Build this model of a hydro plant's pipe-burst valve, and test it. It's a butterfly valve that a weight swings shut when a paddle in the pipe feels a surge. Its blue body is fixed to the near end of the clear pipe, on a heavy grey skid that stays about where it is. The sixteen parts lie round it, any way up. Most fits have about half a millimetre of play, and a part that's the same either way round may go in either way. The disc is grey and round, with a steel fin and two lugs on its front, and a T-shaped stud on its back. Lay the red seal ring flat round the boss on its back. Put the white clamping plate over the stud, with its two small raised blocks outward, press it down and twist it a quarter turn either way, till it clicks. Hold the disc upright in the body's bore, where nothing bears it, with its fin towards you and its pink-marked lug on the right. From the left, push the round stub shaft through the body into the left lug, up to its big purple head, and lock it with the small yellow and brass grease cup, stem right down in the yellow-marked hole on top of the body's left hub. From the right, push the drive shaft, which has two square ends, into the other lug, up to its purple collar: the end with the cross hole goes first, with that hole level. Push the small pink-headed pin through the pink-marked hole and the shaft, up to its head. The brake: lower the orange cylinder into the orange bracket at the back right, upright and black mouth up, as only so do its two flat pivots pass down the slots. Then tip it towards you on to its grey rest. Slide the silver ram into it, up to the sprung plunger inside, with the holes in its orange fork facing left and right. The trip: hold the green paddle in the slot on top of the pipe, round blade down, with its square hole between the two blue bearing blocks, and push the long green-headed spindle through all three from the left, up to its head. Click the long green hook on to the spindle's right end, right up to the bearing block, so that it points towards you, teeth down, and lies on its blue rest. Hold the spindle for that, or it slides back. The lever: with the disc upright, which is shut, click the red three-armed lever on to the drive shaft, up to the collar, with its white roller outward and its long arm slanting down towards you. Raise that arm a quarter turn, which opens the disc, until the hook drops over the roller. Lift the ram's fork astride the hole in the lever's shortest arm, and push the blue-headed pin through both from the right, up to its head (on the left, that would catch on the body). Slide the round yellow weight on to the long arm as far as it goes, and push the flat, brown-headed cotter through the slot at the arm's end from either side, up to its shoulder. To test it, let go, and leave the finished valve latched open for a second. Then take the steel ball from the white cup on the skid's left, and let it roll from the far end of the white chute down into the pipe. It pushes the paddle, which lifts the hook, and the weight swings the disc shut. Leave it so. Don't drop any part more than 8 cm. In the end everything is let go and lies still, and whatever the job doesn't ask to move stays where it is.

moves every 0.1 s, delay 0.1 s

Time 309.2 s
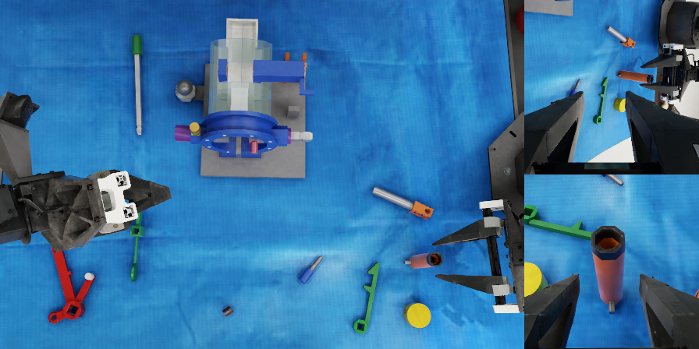C578 R571687259413549494494501600037 L479641274574559532561421504022

R492505500
R492505499
R494504500
R495503499
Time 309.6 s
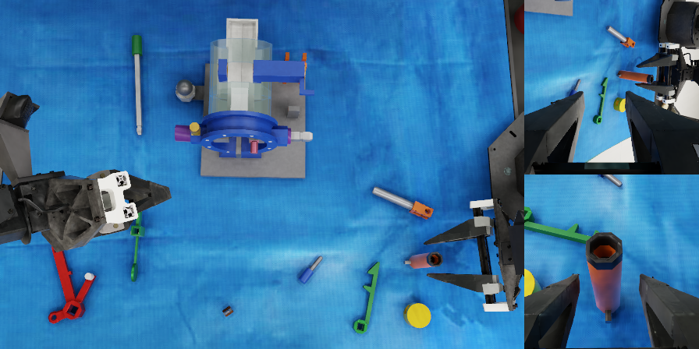C578 R568688259413549495494500600037 L479641274574559532561421504022

R495502498
R496502498
R497501498
R498500497
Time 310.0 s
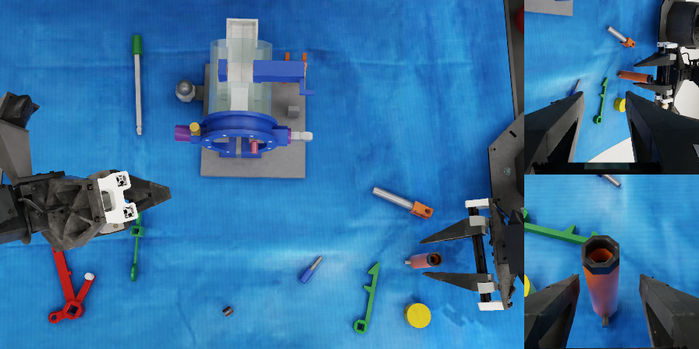C578 R567689259413550495494500600037 L479641274574559532561421504022

R498500497
R499500497499501500463
R499500497499501500463
R499500498499501500477
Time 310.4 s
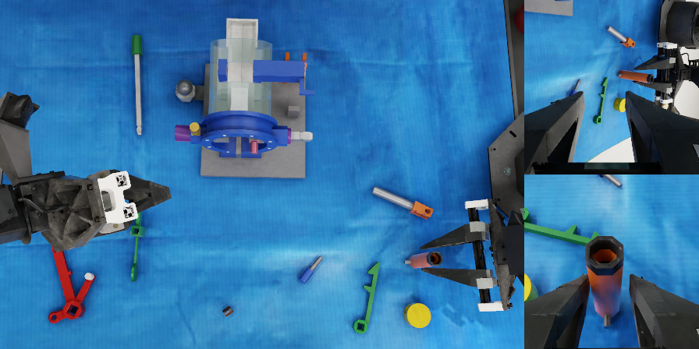C578 R567689259413550495494500600022 L479641274574559532561421504022

R499500499500500500481
R499500499500500500481
R500500500500500500481
hold
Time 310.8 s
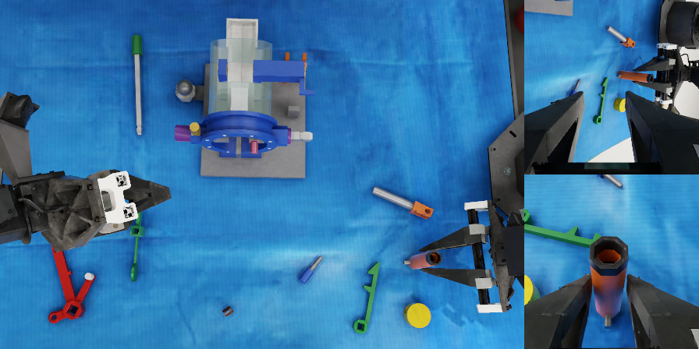C578 R567689259413550495494501600020 L479641274574559532561421504022

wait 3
R500487500
R501473501
R490467511494503502490
R479467521488506504490
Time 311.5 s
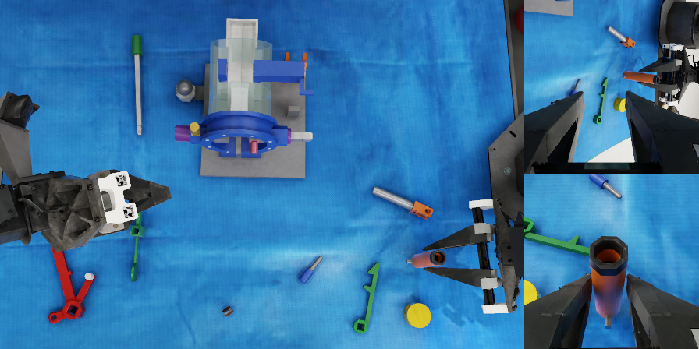C578 R566683259413549494494501600020 L479641274574559532561421504022

R471475530490507505490
R471482530494505505490
R471486527497502504490
R475488529499502504490
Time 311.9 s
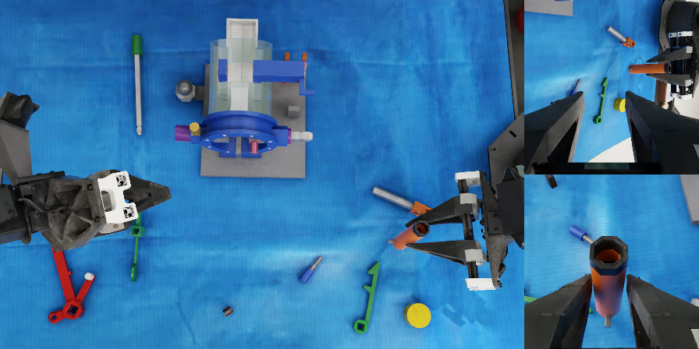C578 R556675268410543496501512599020 L479641274574559532561421504022

R478490533501502503490
R480491532502502503490
R484493535503502502490
R486493537505502501490
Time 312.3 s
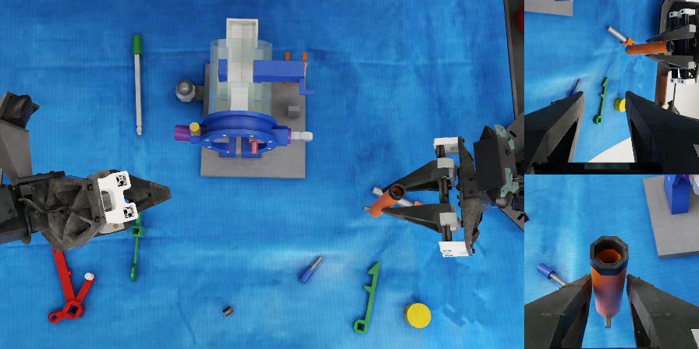C578 R549671278408540499505513599020 L479641274574559532561421504022

R487492537505502501490
R488493537506503499490
R488492538506503499490
R489493538506503499490
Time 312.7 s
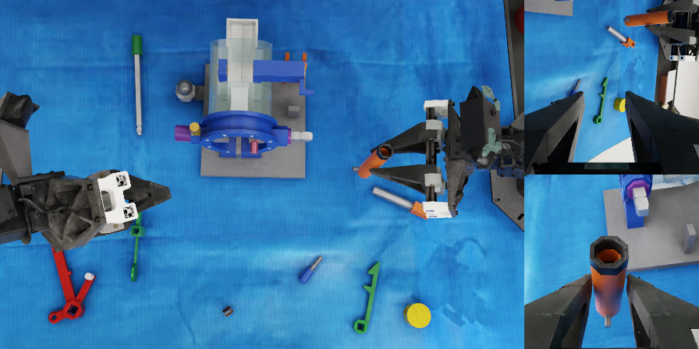C578 R545670293409541506510508599020 L479641274574559532561421504022

R489492540506503498490
R488493540506502497490
R488493540506502497490
R486492539506500497490
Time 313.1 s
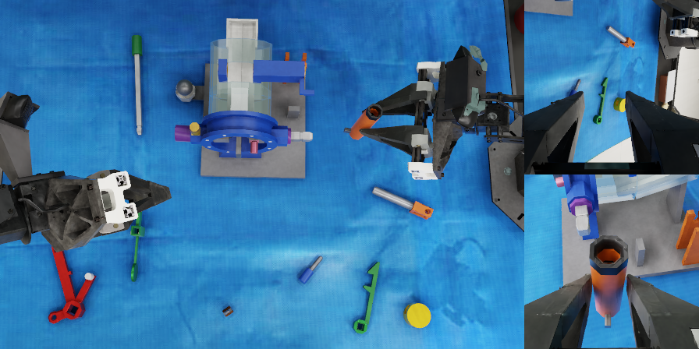C578 R542669307411544512514502599020 L479641274574559532561421504022

R484490539506499498490
R483489538506498498490
R479489537504496498490
R475488536503494498490
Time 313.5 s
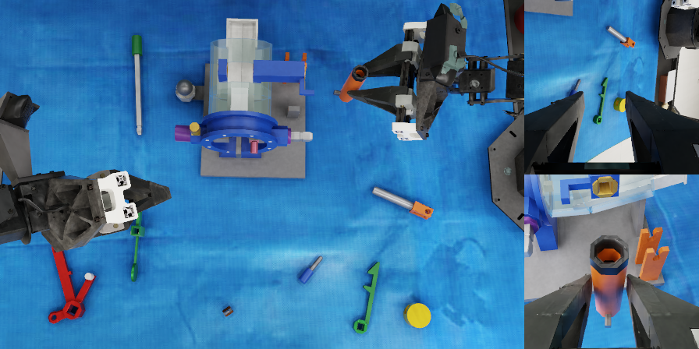C578 R537667320413547513514497599020 L479641274574559532561421504022

R473487534503493499490
R482491523503495500490
R480493516502495500490
R477495512500495500490
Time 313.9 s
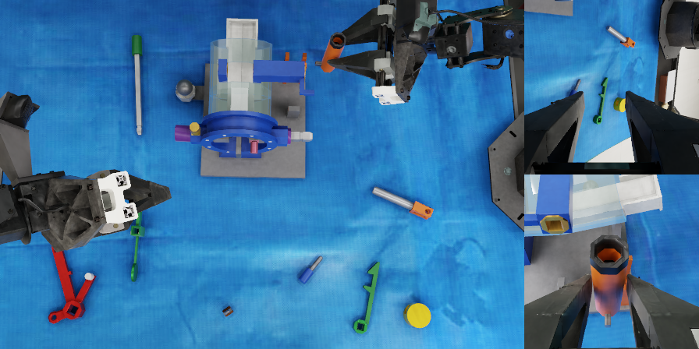C578 R531666329413549509508496600020 L479641274574559532561421504022

R476495512499495500490
R480495511500496501490
R483494510500497501490
R486493509500498501490
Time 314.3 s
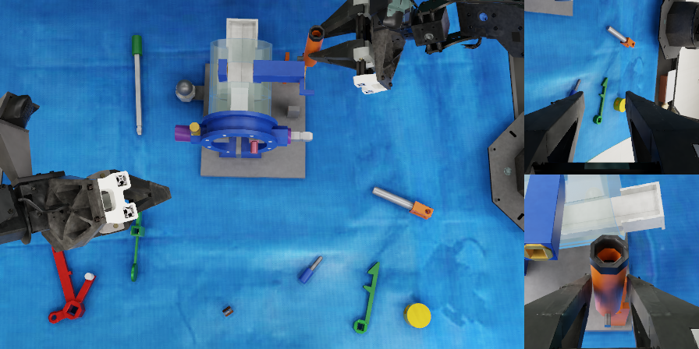C578 R523666331414551502500497600020 L479641274574559532561421504022

R490496507
R492498506
R493500505501500502490
R493498505
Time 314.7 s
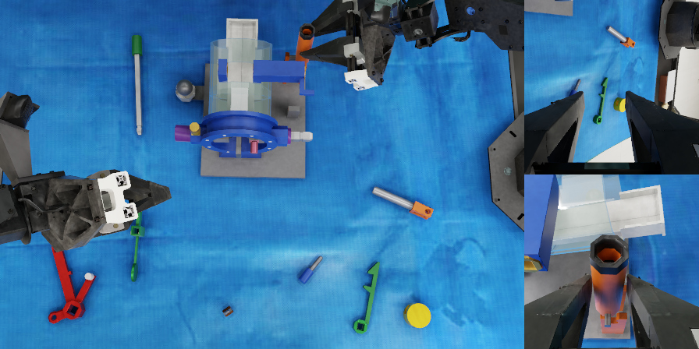C578 R521668332415552500499498600020 L479641274574559532561421504022

R494497504
R496497504
R496496503
R496495503
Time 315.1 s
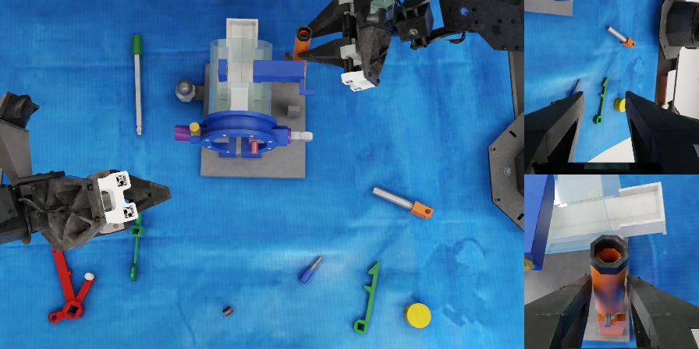C578 R520670333414552499498498600020 L479641274574559532561421504022

R497493503
R497493502
R497493502
R497493502
R497493502
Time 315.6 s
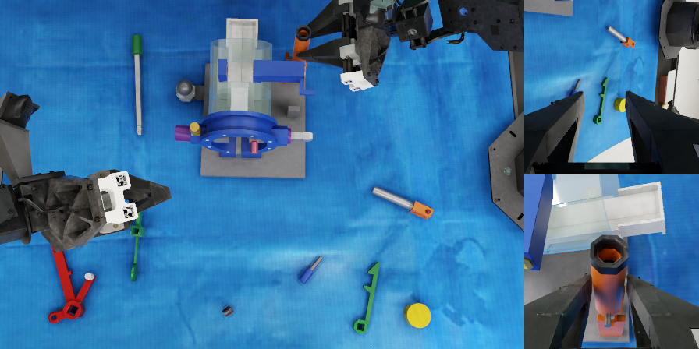C578 R520670333414551500498498600020 L479641274574559532561421504022

R498494502
R498495501
R499496501
R499496500
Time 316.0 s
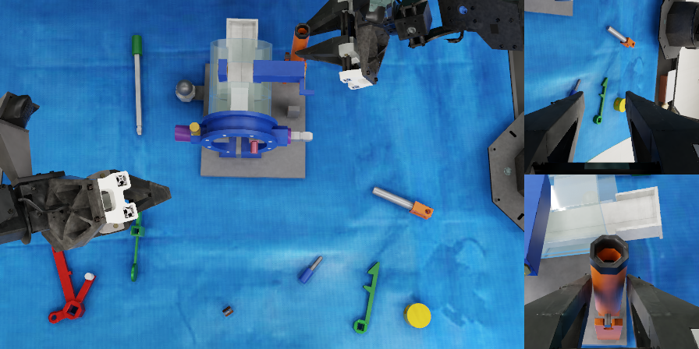C578 R519669333414551500499498600020 L479641274574559532561421504022

R500498500
hold
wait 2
R500502500500499499490
R500502500500498498490
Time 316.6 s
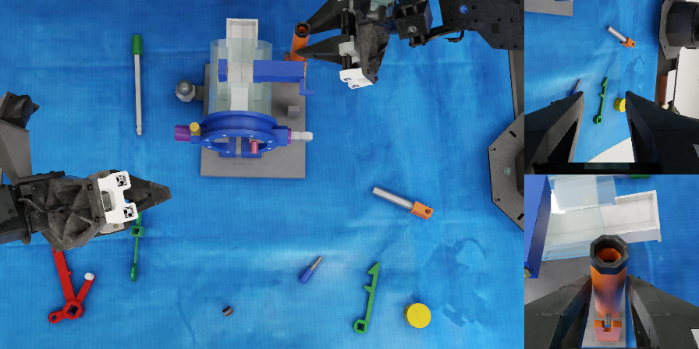C578 R519668333414550500498497600020 L479641274574559532561421504022

R500504500
R501505501
R501505501
R501505501
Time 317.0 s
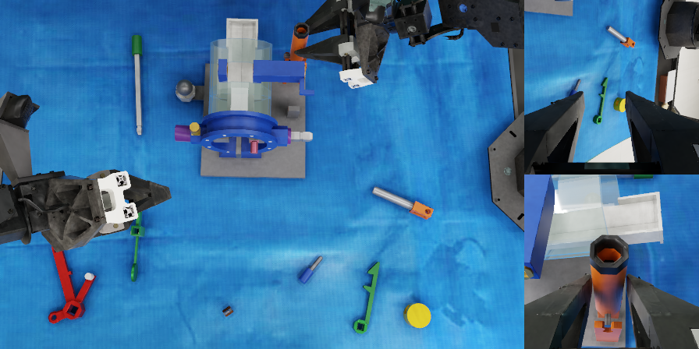C578 R519668333414551499497497600020 L479641274574559532561421504022

R501505501
R501505502
R501505501
R501505501
R501503501
R501502501
hold
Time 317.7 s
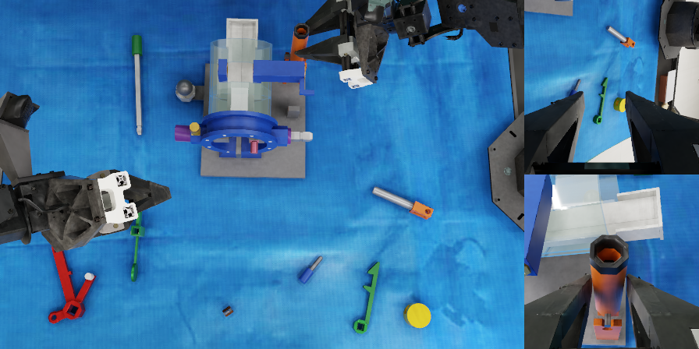C578 R519669333414551499497497600020 L479641274574559532561421504022

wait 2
R500502500
R500504500
R500505500
R501505500500501500490
R500505500
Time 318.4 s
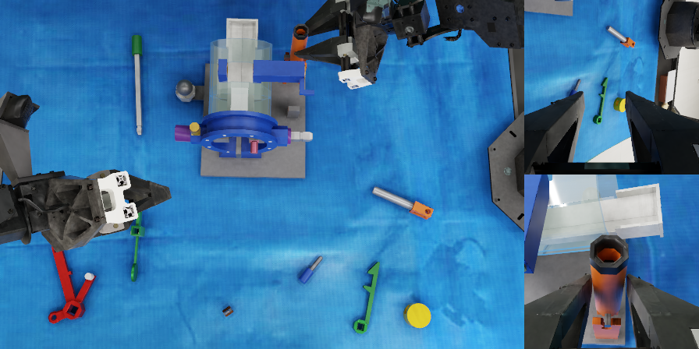C578 R519670334414552499497497600020 L479641274574559532561421504022

R501506499
R502505498
R502505497
R502505497
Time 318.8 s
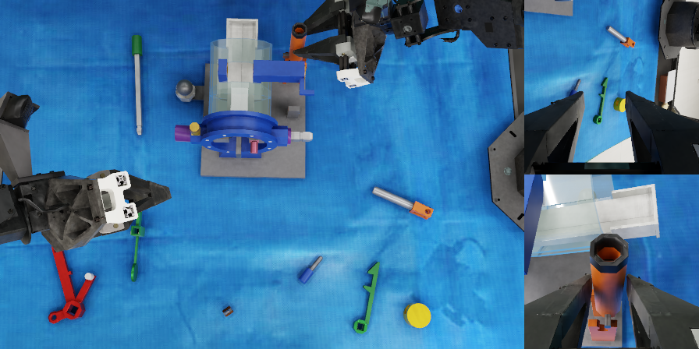C578 R519671334414551500498497600020 L479641274574559532561421504022

R502505496
R502504496
R502505496
R502504497
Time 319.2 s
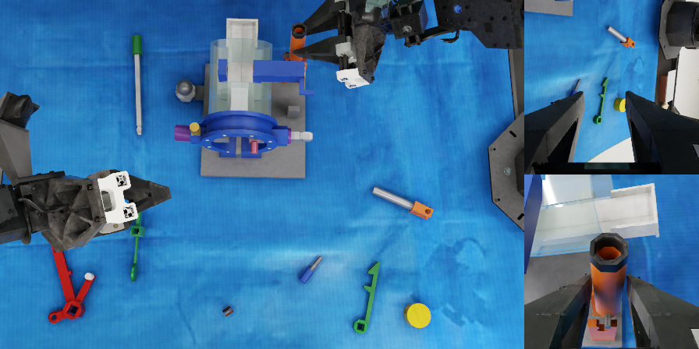C578 R519671334414551500498497600020 L479641274574559532561421504022

R502503497
R502503498
R501503498
R501503498
hold
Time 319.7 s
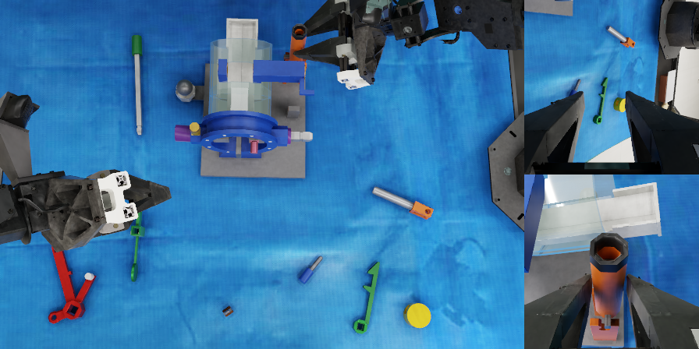C578 R519671334414551500498497600020 L479641274574559532561421504022

hold
hold
R500503500
R500506500
R500507501
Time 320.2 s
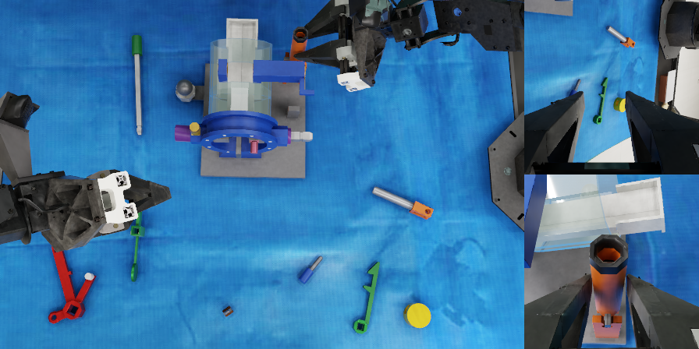C578 R519672333414551500498497600020 L479641274574559532561421504022

R500506501
R500505501
R500505500
R500505500
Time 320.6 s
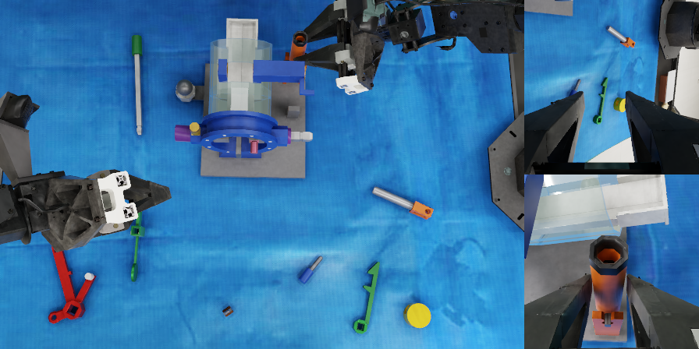C578 R519675333415552500498497600020 L479641274574559532561421504022

R500503500
hold
hold
hold
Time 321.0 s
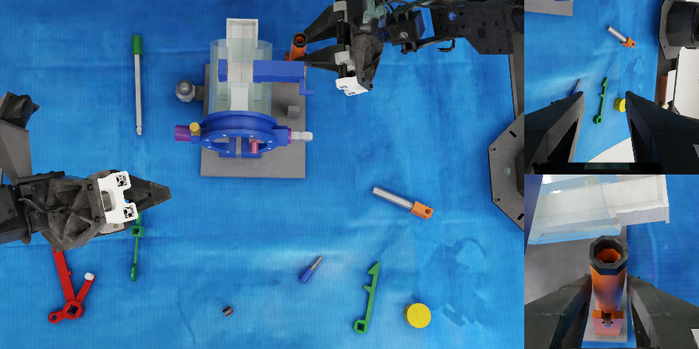C578 R519675333414551500498497600020 L479641274574559532561421504022

hold
R500501498504500500490
R500501496509500500490
R500501496514501500490
R500502495515501499490
R500502495516502499490
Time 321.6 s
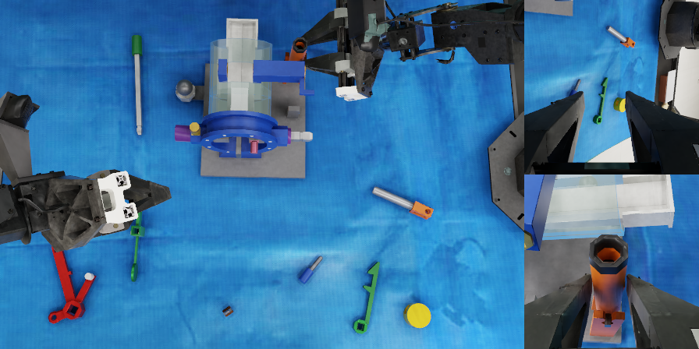C578 R519675332414550505497484599020 L479641274574559532561421504022

R500502494517502499490
R500503494517502499490
R500503495517502500490
R500503495518502500490
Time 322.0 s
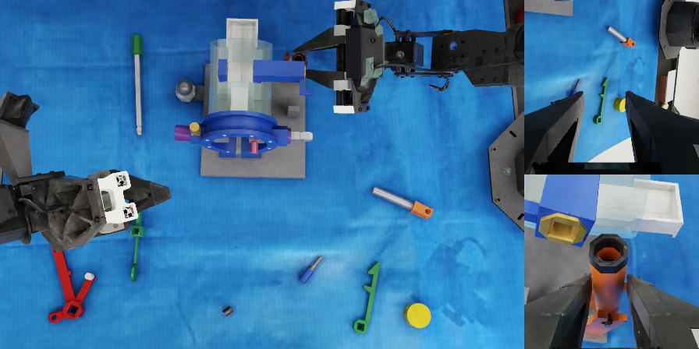C578 R519676330414548517496460592020 L479641274574559532561421504022

R500503494518502501490
R500504495518503501490
R500504495519503501490
R500505495519502501490
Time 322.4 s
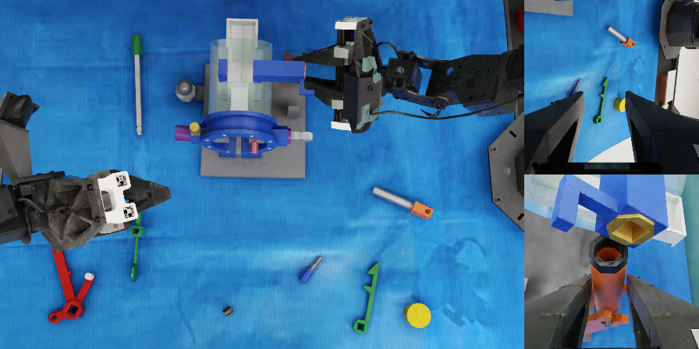C578 R519677327414542529495437578020 L479641274574559532561421504022

R500504495519502501490
R500504496519502501490
R500506495519502501490
R500506496519501501490
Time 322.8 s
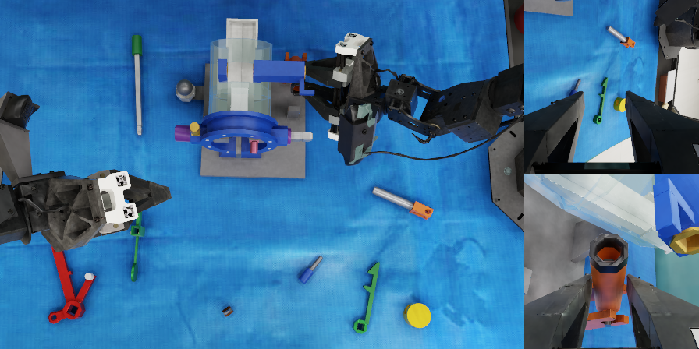C578 R519679325414533539496419559020 L479641274574559532561421504022

R500506496520501501490
R499506496518501501490
R500506497517501500490
R499505497516500501490
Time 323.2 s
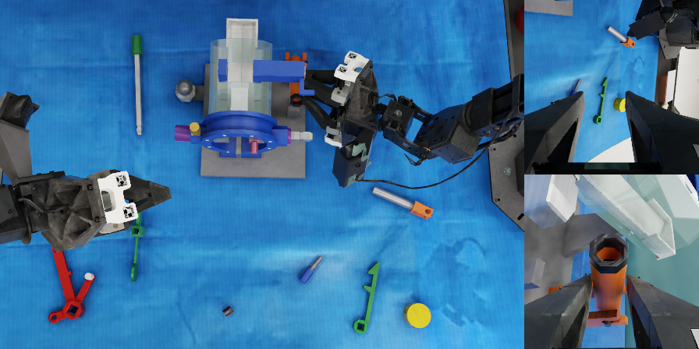C578 R519681324414522546496407537020 L479641274574559532561421504022

R499504498515500501490
R499503498509500501490
R499501498
R499500498
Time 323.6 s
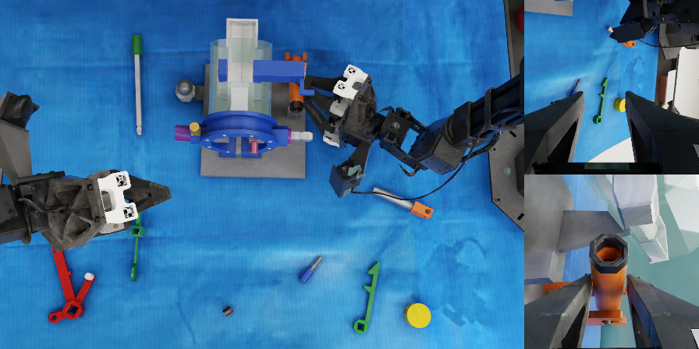C578 R519683324414514549496402521020 L479641274574559532561421504022

hold
hold
hold
hold
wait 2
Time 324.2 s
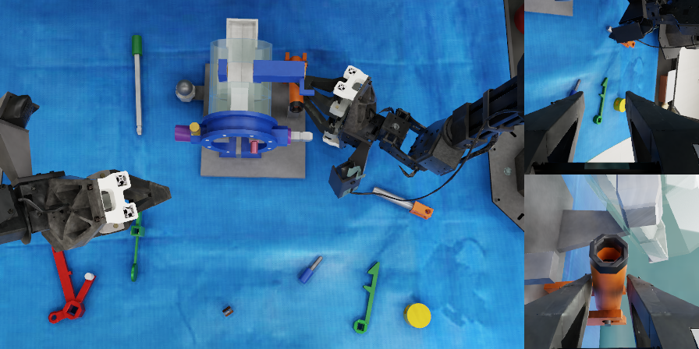C578 R519683324414513550497402521020 L479641274574559532561421504022

R498500499
hold
R499500499499500500514
hold
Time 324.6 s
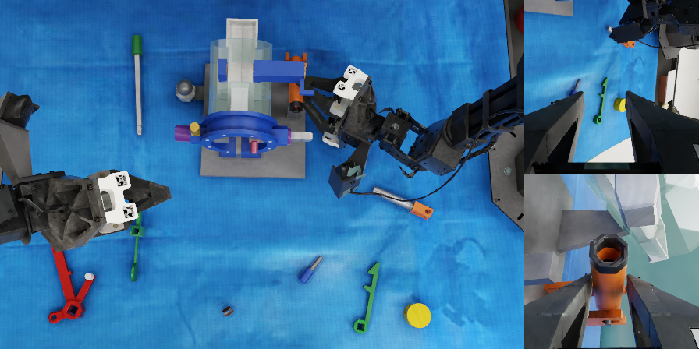C578 R519683324414514550497402521020 L479641274574559532561421504022

hold
R499498500501500500492
R499498500501500500491
R499497501501500500494
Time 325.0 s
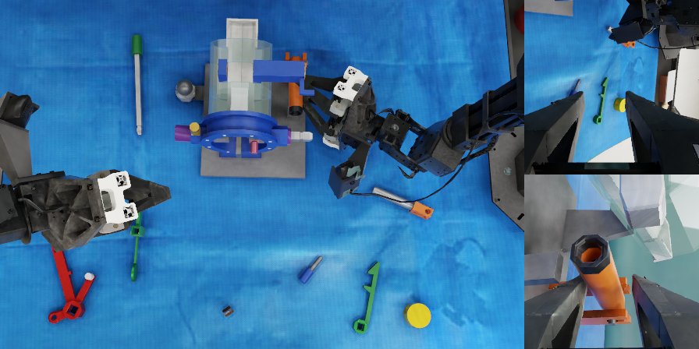C578 R520684323415515550497403523027 L479641274574559532561421504022

R498496501
R499496501
R499496501
R499496501
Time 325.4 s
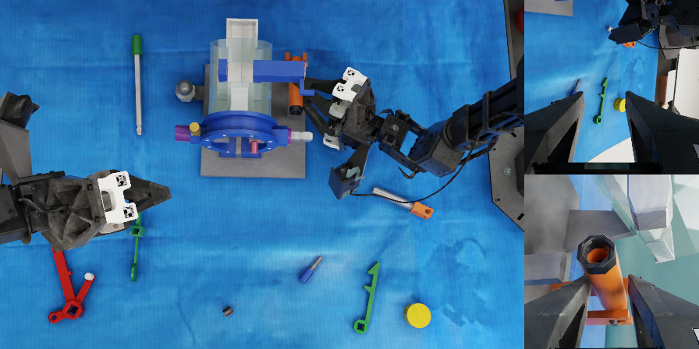C578 R520684323415515550495403522022 L479641274574559532561421504022

R499496501
R499496501
R499497501
R499497501
R500499501500500501504
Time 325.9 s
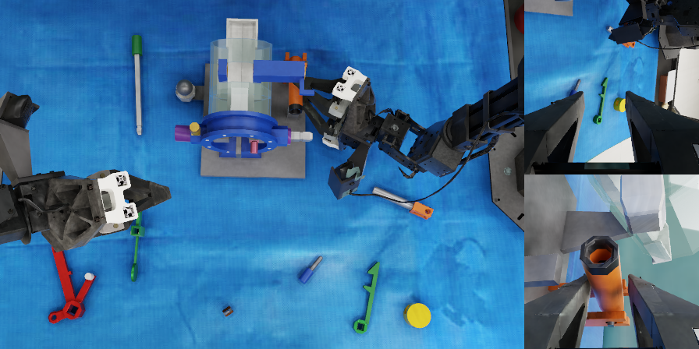C578 R519683323414515550496403522022 L479641274574559532561421504022

hold
hold
hold
hold
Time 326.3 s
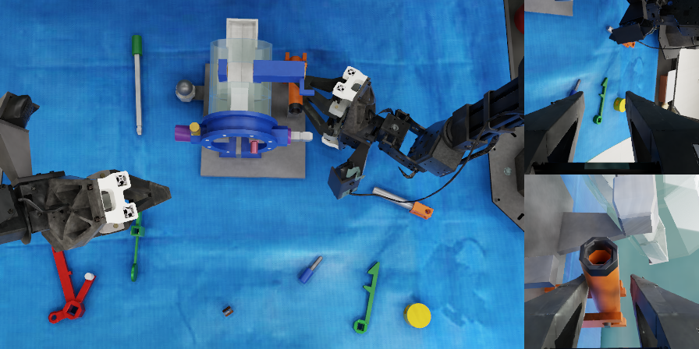C578 R519683323414514550497402522025 L479641274574559532561421504022

hold
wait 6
R501502500
R504501498
R508499496
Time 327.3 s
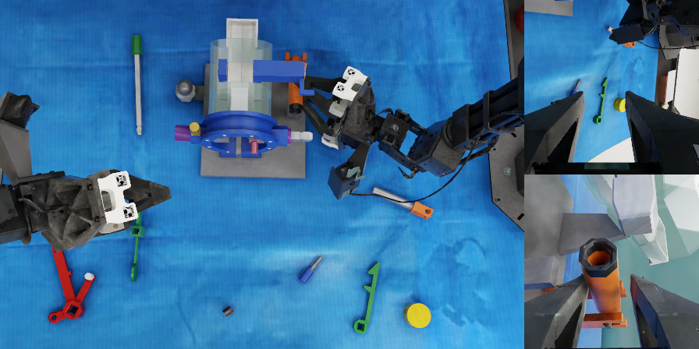C578 R519683323414513549497402522025 L479641274574559532561421504022

R516499491
R524498485499499498500
R523498485491500497505
R519499488484502496505
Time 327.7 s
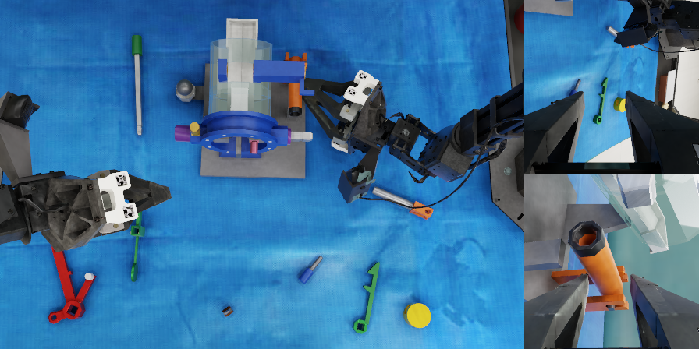C578 R524683321415515550497403524026 L479641274574559532561421504022

R516503492480503494500
R515506493479503493500
R513508494479503493500
R513509495479503492500
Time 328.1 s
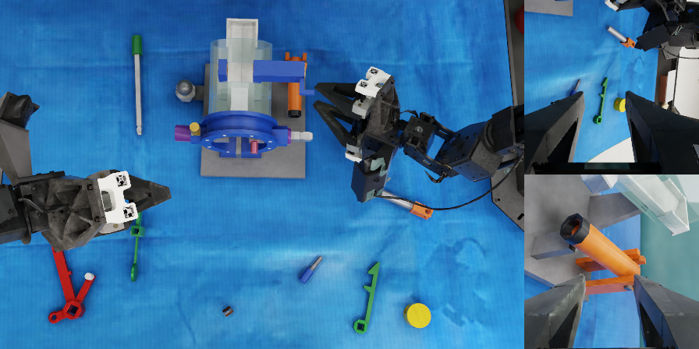C578 R528683319418531548493412546029 L479641274574559532561421504022

R513510496479504491500
R511508496478504492500
R509507495478503492500
R507506496479503492500
